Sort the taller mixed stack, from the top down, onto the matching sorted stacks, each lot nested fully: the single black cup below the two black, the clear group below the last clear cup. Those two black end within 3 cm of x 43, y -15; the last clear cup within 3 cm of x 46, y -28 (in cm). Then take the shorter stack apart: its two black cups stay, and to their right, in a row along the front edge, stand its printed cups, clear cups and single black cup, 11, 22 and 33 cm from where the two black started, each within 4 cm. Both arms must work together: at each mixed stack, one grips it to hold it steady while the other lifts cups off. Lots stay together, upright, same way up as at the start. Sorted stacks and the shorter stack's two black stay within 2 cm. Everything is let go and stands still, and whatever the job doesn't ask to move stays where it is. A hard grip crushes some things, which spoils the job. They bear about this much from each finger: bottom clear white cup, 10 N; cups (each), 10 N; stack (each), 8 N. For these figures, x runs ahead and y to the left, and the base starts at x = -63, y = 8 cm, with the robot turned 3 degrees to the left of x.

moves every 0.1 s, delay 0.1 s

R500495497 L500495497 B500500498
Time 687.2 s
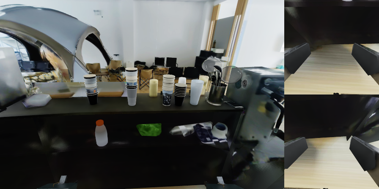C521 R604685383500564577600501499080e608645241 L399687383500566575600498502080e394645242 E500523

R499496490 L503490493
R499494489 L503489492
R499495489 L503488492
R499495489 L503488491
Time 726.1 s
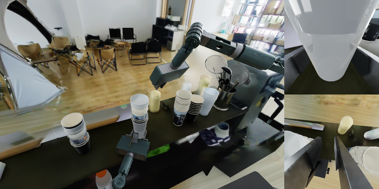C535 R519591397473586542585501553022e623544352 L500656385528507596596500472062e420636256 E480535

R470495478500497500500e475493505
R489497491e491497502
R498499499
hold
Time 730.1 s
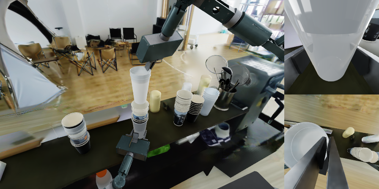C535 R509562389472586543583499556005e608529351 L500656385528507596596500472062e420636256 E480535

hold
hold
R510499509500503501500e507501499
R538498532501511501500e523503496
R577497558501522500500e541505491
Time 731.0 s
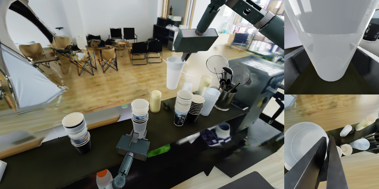C535 R563562420496585553600500508005e633534343 L500656385528507596596500472062e420636256 E480535

R644516515498534501500e552516466
R614515502498526501500e540514470
R570511497499516501500e524509481
R526505498500506500500e509504492
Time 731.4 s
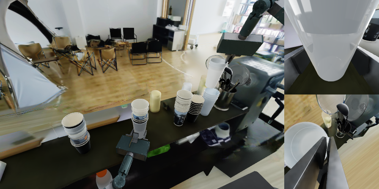C535 R619569425518586547593500464005e653540331 L501656385528507596596500472062e420636256 E480535

R505500500
hold
hold
hold
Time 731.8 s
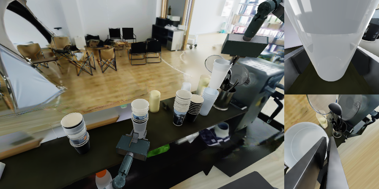C535 R622570425520586547592500461005e656541329 L500656385528507596596500472062e420636256 E480535

R500519504e503505499
R500560508e509517496
R500589504e513524493
R502577497e512520492
R502533497e505508497
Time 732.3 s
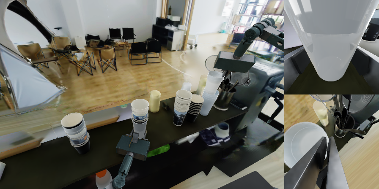C535 R621594427519586548592501462005e658547327 L500656385528507596596500472062e420636256 E480535

R501506498
hold
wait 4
R500506500
R500512500
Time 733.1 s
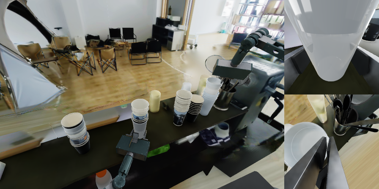C535 R621599427519586547592500462005e660549326 L500656385528507596596500472062e420636256 E480535

R500514500
R501514500
R501513500
R500513500
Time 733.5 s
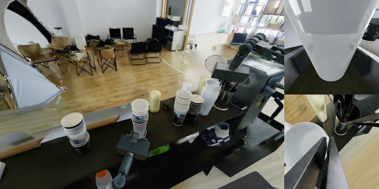C535 R621605427519586547592501462005e660550326 L500656385528507596596500472062e420636256 E480535

R500510499
R500508499
R500508500
R500505500499500500513
